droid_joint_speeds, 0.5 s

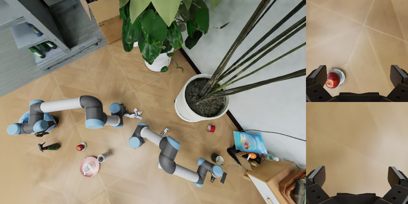R joints -239 -47 72 -142 -105 2, 497 -888 147, 1 -50 -86, -90 -37 21, 85. L joints -23 -85 82 -87 -90 45, -539 288 365, 1 0 -100, 93 37 1, 85. Camera 222 -190 1437, 12 19 -97, 85 -53 0

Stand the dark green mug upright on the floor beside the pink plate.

[0.16, 0.04, -0.04, -0.05, 0.04, -0.14, 0.00, 0.00, 0.00, 0.00, 0.00, 0.00, 0.00, 0.00]
